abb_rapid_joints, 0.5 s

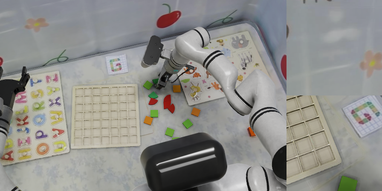R joints 63 110 -92 -33 -135 -71 138, 456 -111 17, 14 21 -97, 84 -54 1, 41. L joints -11 -118 50 87 112 56 -121, 513 327 221, 93 -26 -27, -27 -96 -1, 64. Camera -47 97 1212, 36 -11 -93, -28 -96 0
T_ROB_R: MoveAbsJ [62.8,110.4,-92.0,-33.0,-135.3,-71.2,137.9], vmax, fine, tool0;
T_ROB_R: g_MoveTo 40.7;
T_ROB_L: MoveAbsJ [-11.4,-117.9,50.1,87.2,112.4,56.0,-120.9], vmax, fine, tool0;
T_ROB_L: g_MoveTo 64.2;

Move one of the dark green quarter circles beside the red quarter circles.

T_ROB_R: MoveAbsJ [63.2,110.8,-91.9,-31.5,-135.2,-70.1,137.3], vmax, fine, tool0;
T_ROB_R: g_MoveTo 40.9;
